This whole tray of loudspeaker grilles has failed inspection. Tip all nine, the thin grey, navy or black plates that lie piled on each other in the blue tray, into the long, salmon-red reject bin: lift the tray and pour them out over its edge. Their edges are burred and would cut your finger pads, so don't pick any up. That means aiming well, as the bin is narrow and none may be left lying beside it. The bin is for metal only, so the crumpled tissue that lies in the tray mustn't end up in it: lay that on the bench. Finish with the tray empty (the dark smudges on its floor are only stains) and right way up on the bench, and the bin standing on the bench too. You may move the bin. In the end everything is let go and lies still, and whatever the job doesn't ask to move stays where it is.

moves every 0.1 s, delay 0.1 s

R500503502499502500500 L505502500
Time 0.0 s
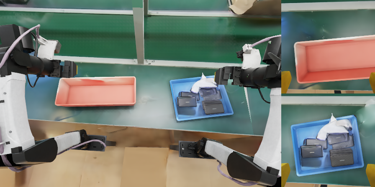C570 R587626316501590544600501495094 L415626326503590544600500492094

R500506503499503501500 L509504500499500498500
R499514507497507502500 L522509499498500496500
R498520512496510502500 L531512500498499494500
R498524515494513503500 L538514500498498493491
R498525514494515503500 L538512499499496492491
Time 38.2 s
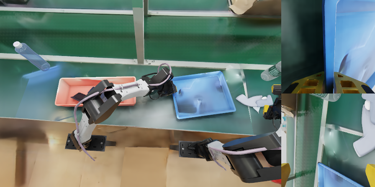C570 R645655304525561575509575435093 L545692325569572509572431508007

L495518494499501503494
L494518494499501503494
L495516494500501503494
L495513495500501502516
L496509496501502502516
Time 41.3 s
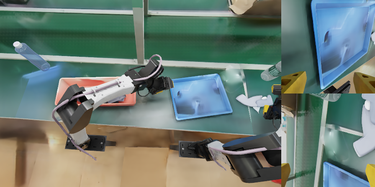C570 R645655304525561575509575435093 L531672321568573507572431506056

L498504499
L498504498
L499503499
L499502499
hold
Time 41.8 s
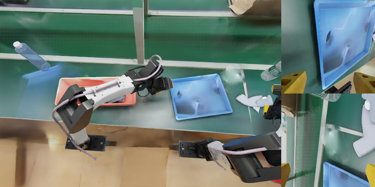C570 R645655304525561575509575435093 L530672321568573507573432506056

hold
hold
hold
hold
hold
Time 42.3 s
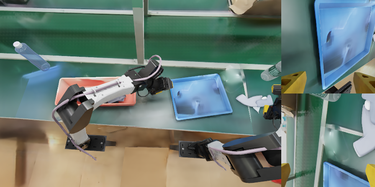C570 R645655304525561575509575435093 L530673321568573507573432506056

hold
hold
hold
hold
hold
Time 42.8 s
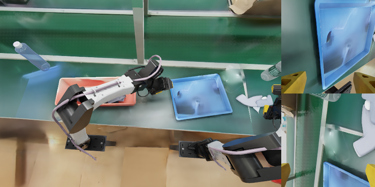C570 R645655304525561575509575435093 L530673321567573507573432506056

hold
hold
hold
hold
hold
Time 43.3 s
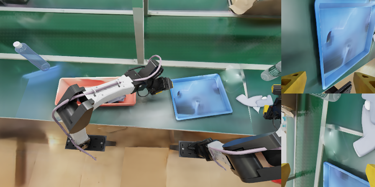C570 R645655304525561575509575435093 L530673321567573507573432506056

done
